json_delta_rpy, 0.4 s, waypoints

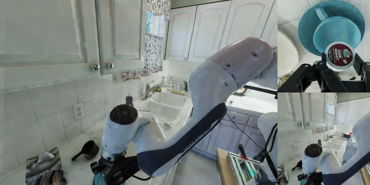R 648 282 111, 34 -13 -93, 43 90 3, 50. Camera 392 540 579, 40 -85 -33, -90 -44 4

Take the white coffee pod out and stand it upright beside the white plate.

{"arm": {"position": {"x": -8.6, "y": -2.0, "z": 6.3}, "rotation": {"roll": 0.4, "pitch": 0.9, "yaw": 0.3}, "grip": 0.10}}
